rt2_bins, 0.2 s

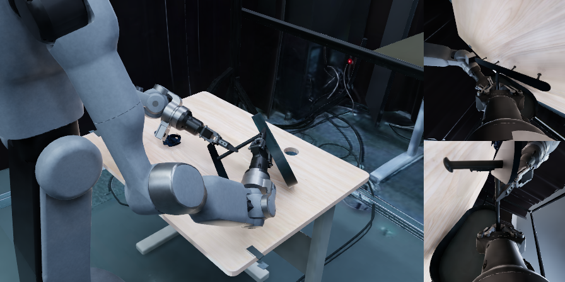R 570 -160 144, 79 59 19, -39 23 89, 15. L 491 -116 93, 34 -89 -31, 63 46 -62, 12. Camera -279 -893 816, 56 64 -53, 75 -66 0

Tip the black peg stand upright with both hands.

0 127 129 138 131 133 130 255 126 129 139 131 133 130 255
